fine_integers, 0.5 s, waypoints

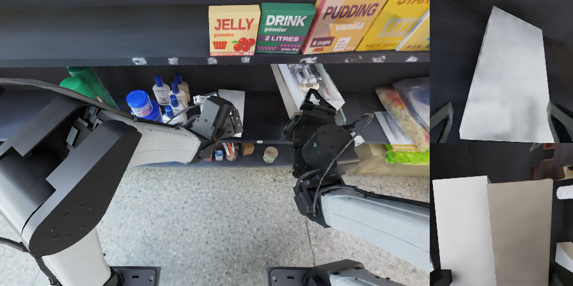R 381 -226 204, 97 -22 2, 4 8 -100, 60. L 440 -25 52, 76 -24 -60, 1 -92 39, 98. Camera 55 -3 541, 53 0 -85, 0 -100 0
38099,-22604,20420,-10057,13840,-13178,6024,44027,-2454,5201,25209,2531,11636,9817

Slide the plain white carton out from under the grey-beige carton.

38101,-22598,20651,-9939,13806,-13236,5654,52256,-3421,5646,24896,1717,11549,9820
